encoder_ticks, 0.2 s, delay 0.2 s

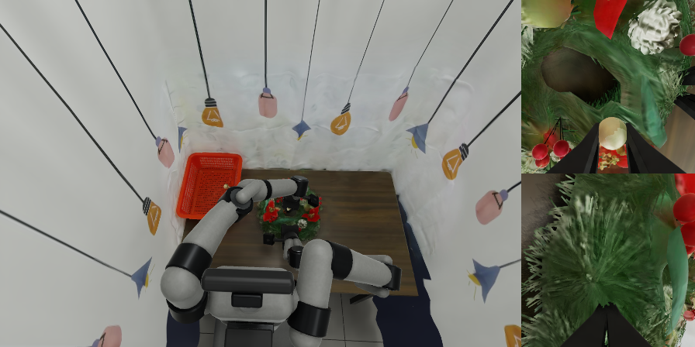R joints -18 60 -78 -129 -31 56 2, 328 -121 44, 67 11 -73, 74 4 68, 0. L joints -74 -24 -102 -46 40 48 -55, 397 -122 102, -16 10 -98, -98 10 17, 21. Camera -106 -37 1244, 51 3 -86, 4 -100 -1
1849,2734,1163,585,1698,2688,2069,0,1204,1775,882,1528,2500,2591,1421,21

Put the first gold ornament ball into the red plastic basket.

1858,2734,1157,591,1703,2686,2065,0,1140,1802,902,1490,2525,2599,1392,9
